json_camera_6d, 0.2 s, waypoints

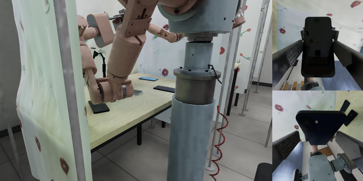R -97 -377 942, -43 46 -78, 31 88 35, 82. L -100 -355 902, 48 -46 75, -30 -89 -35, 69. Camera 315, 0 -95 -30
{"right": {"position": [-0.097, -0.377, 0.942], "rotation": [-0.850, 0.089, 0.519, 0.308, 0.884, 0.352], "gripper": 0.082}, "left": {"position": [-0.100, -0.355, 0.902], "rotation": [-0.825, 0.064, 0.562, -0.305, -0.887, -0.346], "gripper": 0.069}}

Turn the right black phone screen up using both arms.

{"right": {"position": [-0.084, -0.383, 0.946], "rotation": [-0.849, 0.090, 0.521, 0.311, 0.882, 0.354], "gripper": 0.082}, "left": {"position": [-0.100, -0.355, 0.902], "rotation": [-0.825, 0.064, 0.562, -0.305, -0.887, -0.346], "gripper": 0.028}}
